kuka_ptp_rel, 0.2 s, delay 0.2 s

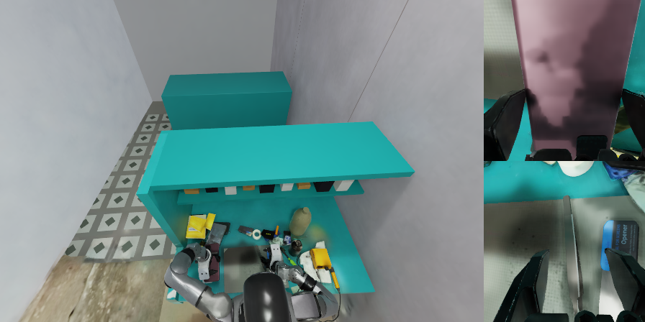R joints -13 -40 35 -26 85 31 -47, 234 -72 60, 56 32 -76, 12 -95 -30, 48. L joints -96 76 -124 3 46 -41 -10, 232 206 71, 6 -16 -98, 2 99 -16, 79. Camera -60 63 1131, 67 -4 -74, -6 -100 -1

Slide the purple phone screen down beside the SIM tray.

R: PTP_REL {A1 -0.17, A2 0.32, A3 0.47, A4 0.12, A5 -0.91, A6 0.07, A7 -1.49}
R: GRIP(47.8)
L: PTP_REL {A1 0.35, A2 0.00, A3 -0.48, A4 1.35, A5 1.08, A6 -0.78, A7 1.27}
L: GRIP(59.9)
